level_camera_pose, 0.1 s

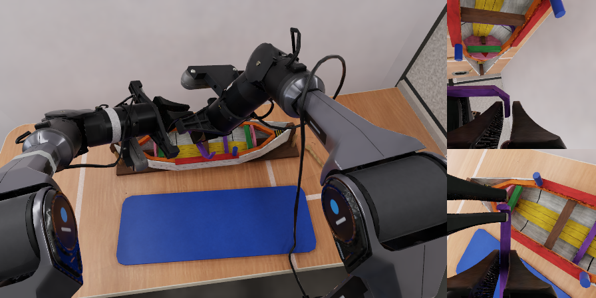R -48 487 362, -55 83 10, 74 42 53, 9. L -77 467 402, 74 42 53, -50 -18 84, 10. Camera 646, 0 83 56, 100 0 0
R488622341445583510574542553009 L481617350574542553450482584010

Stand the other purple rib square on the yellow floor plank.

R488622340445583509574543552000 L481617350574542553450481584023
